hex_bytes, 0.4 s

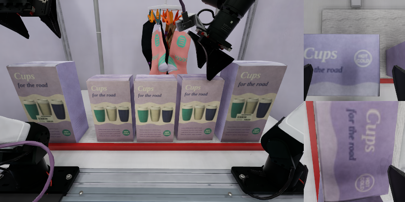R 159 78 429, -47 87 16, -1 -18 98, 85. L -300 -24 423, 0 57 82, 100 0 0, 86. Camera 338, 0 39 92, 100 0 0

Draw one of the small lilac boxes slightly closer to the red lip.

7CA84285E82181680E00A8047FF80E806806805001
